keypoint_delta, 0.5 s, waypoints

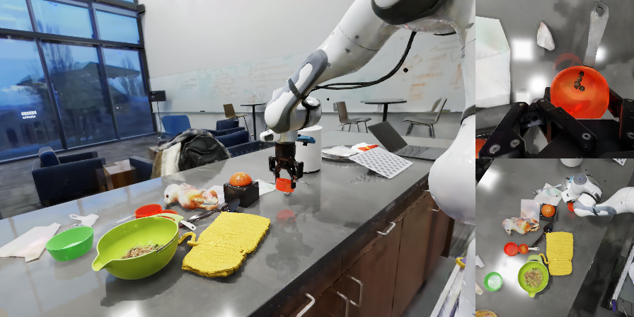R 155 340 855, -1 100 3, 65 3 -76, 71. Camera 412, -2 26 97, 100 7 0

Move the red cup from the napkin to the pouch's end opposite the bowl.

R424500428500500440479501552
